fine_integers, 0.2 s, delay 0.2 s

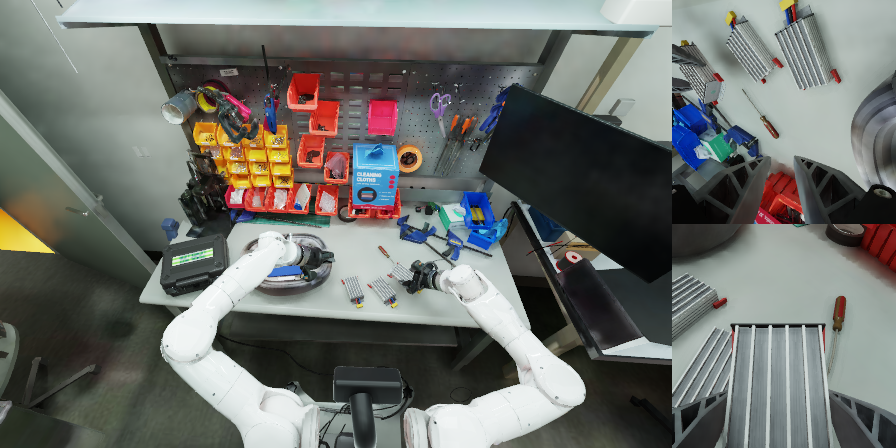R 532 -195 99, 51 50 -70, 77 -63 10, 57. L 532 98 204, 38 -59 -71, 19 80 -57, 15. Camera -93 56 1112, 66 3 -75, 3 -100 0
53157,-19508,9886,-24133,-11982,-10741,5700,53226,9760,20378,767,25659,-8711,1544

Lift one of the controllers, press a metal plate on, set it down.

54776,-24873,3431,-27086,-8377,-8536,1524,56073,14692,18605,-1512,26556,-4448,1642
